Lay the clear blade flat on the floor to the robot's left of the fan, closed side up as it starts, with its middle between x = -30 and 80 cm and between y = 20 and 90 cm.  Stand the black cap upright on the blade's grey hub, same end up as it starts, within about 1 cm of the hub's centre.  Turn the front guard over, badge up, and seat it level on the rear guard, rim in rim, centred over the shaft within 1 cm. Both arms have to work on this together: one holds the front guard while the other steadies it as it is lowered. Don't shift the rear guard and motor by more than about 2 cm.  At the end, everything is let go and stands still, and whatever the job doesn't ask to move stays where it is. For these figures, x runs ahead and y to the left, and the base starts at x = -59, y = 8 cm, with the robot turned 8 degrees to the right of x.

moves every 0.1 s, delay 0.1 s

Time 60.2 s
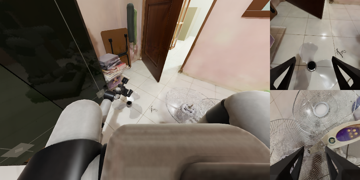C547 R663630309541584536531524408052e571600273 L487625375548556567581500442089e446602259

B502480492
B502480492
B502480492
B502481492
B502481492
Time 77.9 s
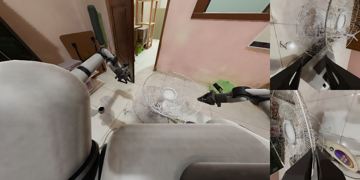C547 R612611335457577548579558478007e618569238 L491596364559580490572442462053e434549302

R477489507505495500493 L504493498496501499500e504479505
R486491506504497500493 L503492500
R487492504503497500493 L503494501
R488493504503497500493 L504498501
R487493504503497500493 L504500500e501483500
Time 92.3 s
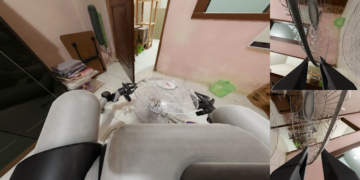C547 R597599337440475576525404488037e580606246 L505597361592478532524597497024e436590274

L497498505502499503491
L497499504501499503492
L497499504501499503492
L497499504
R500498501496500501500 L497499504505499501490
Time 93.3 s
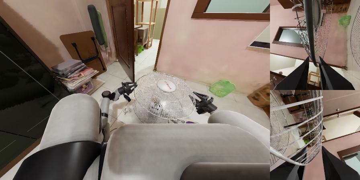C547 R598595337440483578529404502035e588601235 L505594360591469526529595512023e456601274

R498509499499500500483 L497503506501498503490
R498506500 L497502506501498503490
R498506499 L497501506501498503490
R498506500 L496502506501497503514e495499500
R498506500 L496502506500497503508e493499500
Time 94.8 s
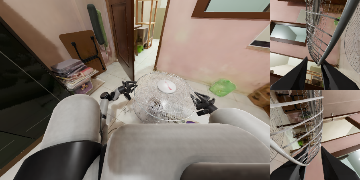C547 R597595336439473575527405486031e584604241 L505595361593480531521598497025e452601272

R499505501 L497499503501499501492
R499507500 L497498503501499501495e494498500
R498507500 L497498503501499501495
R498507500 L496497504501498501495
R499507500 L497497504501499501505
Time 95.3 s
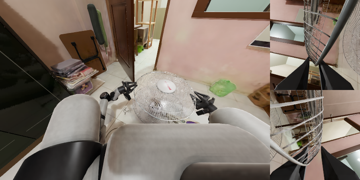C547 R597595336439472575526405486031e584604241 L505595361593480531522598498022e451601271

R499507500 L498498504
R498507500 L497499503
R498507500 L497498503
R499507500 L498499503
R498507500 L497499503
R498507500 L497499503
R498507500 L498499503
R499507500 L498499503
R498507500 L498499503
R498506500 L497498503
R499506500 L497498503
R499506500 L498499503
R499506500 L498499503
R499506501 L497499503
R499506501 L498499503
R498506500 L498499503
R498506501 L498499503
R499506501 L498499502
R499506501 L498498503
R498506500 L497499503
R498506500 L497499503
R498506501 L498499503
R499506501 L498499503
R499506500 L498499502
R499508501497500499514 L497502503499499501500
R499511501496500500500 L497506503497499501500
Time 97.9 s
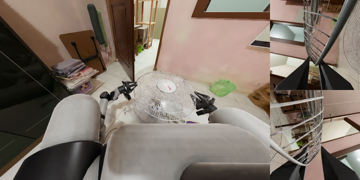C547 R597595336439473575527405487032e585604241 L505595362593480531522598498021e451601271

R501520500494500492505 L497513503
R502526500494500485495e505498500 L497522503
R506531499494501481495e501500504 L498530502
R509527500497502482500 L496529504e511503507
R509530502496502481500 L494530505e509501508
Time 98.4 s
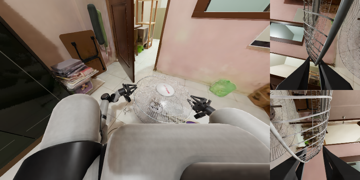C547 R598609335435497576502400498041e586603240 L506605361593481531521598495020e454602273

R506531503495502482500e506498494 L493527506
R505529503496502486488e516504481 L493523506502498503514
R505532500496501489488 L495520506503498504505
R502541499496501494488 L496521504505499510500
R501545499495502495490e514512484 L496524504506498516500e485517496
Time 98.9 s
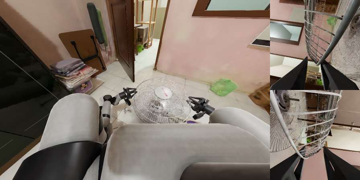C547 R598613337436506576487401497043e587602240 L505615362594489532513599496027e458602275

R503535498495502495490e513505486 L496513503505499511500
R505529497496501496490 L497508503505500509507
R504528499497501496490 L498509504505499511506
R503527499497501497490 L498507504506499511500e486509497
R503525499497501497490e503513496 L496508503505499509505e483510496
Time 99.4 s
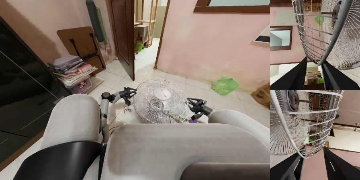C547 R598616337436509576486401499044e590600237 L505617362594507532491600503034e453601272

R502522499497501497490 L496504504504499509505
R503521500498501498490 L497503505504499509500
R503520499498502498490 L497503505504498509500
R503517499498501497490 L497499504504499505500
R503516499497501497490 L497500503502499502491e491502500
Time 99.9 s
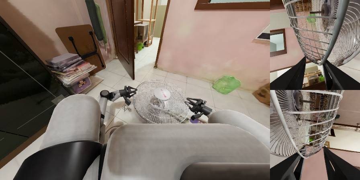C547 R597617337436508577486401500044e590600237 L505617362593519533478597507039e450600271

R503515499497501497490 L498502503502499501491e491500501
R504514499498501497490e503502497 L497499504502499500492
R504512500498501497490e504502497 L497497504
R504511500498501496490 L499497504
R503511499497501497490 L498497504
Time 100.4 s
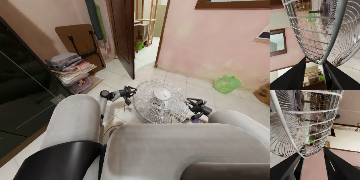C547 R597616337436508576486401499044e590600237 L505616362593518533479597507038e448600271

R503511499497501497490 L497496504
R503510499497501497490 L497496504
R502510499497501497490 L498496504
R503510499497501497490 L498496504
R503511499497501497490 L497496504
R503511499497501497490 L497496504
R503511499497501497490 L497496504
R503510499497501497490 L497496504
R502510499497501497490 L497496504
R502510499497501497490 L498497504
R503510499497501497490 L498497503
R503510500497501497490 L498497503
R503510500497501497490 L498497503
R503510500497501497490 L498497503
R503510500497501497490 L498497503
R502510500497501497490 L498497503
R502510500498501497490 L497498503
R502509499498501497490 L498499502
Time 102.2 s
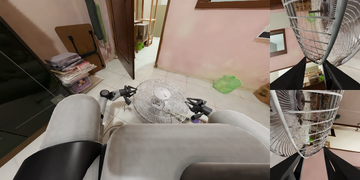C547 R597616337436509576486401500044e591600236 L505616363593518533478597508038e448600271

R502509499498501497490 L498500501
R502506499 L498500501
R502506499 L498500501
R502506500 L498500501
R502506500 L498500501
R499508503498501497507 L499504504501500502507
R495510507498501495500 L499507506501500504500
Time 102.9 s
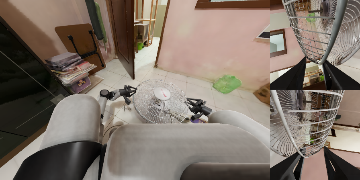C547 R597617337436510576485401500045e591600236 L505615363593519533477597509038e448599271

R497512506496501489514 L499511506502499507509
R500506503497501486500 L500513502502499508500
R501500500497500485500e507495489 L500512499502500511514
R502501497497500486493e508494487 L500512497501500513500
R501501497496500486500 L500510497502500516500
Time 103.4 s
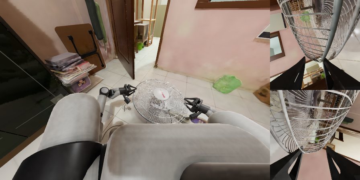C547 R598622339444534575459409510055e591599234 L503617366588531536462591514050e446598272

R500499498497500486500 L499510497503500517493e489497495
R500499498496500484500 L499508497504500517493e488496496
R500500498496499484500 L500506498504500518500
R498498498496499484504 L500509498503499519500
R497496498496499485500 L500510496503499519500
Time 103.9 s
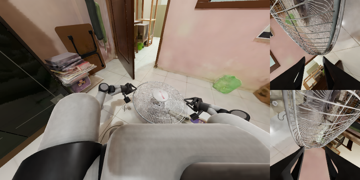C547 R601623338459555572434427518051e593597231 L502617366574553540436574521043e442596271

R499492497499499493500e507494494 L495507497501500511500
R502490496e510493496 L491505499499500504500
R506487493501498503500 L486502498
R506483491501498504500 L483498495e486492498
R509475485502498504508 L476490492497500501511e478487496
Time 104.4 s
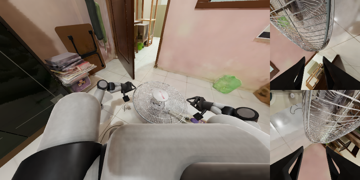C547 R606620336466562571427436521055e596594228 L498613366570558542430567524043e438593271

R512470480502498504508 L470485491497500502511
R511473481501498504510e511487489 L471484493499500502512
R506478484501497505506e512486489 L478491491498500501506
R500489490501497504500 L489501493e487491495
R494494496502498504500 L496509495497500501500e492495496
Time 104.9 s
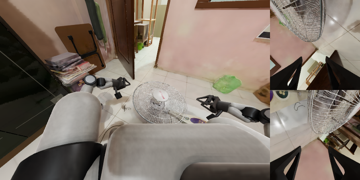C547 R615609328467562571427436521067e600589225 L485602365569559542429566523057e430587270

R489497499501497504500 L500511496
R490497499501498504500 L501510497
R490496499502497504500 L501510497
R491496499502498504500 L501510497
R491496499502498504500 L501510497
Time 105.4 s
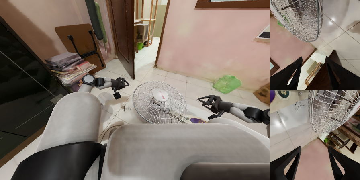C547 R615609328466561571427435521067e600589225 L485603364568560542428566523057e428586270

R490497499502498504500 L502510497
R490497499502497504500 L502510497
R491497499501498504500 L501507497
R491496500501498504500 L501506498
R491496500502498504500 L500506498
R491496500502497504500 L500506498
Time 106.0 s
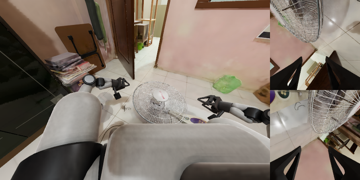C547 R614609328466561571427435521067e600589225 L486603364569560542428566523057e428586270

R492496499502497504500 L500506498
R491496499502498504500 L500506499
R491497500502498504500 L500506499
R491496500502498504500 L501505498
R492496500502498504500 L501505498
R492496500502498503500 L501505499
R491496500502498503500 L500505499
R492497500501498504500 L501505499
R492497500502498504500 L501505499
R492496500502498503500 L501505499
R491496500502498504500 L501504499
R492496500502498504500 L501504499
R491496500502498504500 L500504499
R491496500502498504500 L500504499
R492496500502498504500 L500504499
R492496500502498504500 L500504499
R491496500502498504500 L500503499
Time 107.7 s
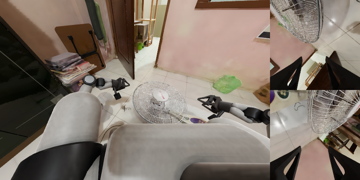C547 R614609328465561571427435521067e600589225 L486604364569560541429566523057e428586270

R491496500502498504500 L500503500
R491496500502498504500
R492496500502498504500
R492496500502498504500
R491496500502498504500
R491496500502498504500
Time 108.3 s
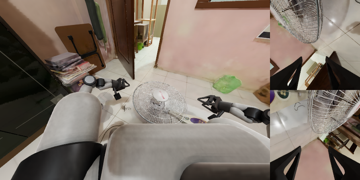C547 R614609328465561571427435521067e600589225 L486604364569560541429566522057e428586270

R492496500502498504500
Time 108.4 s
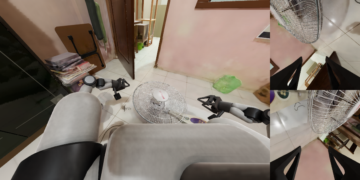C547 R614609328465561571427435521067e600589225 L486605364569560541429566522057e428586270

done
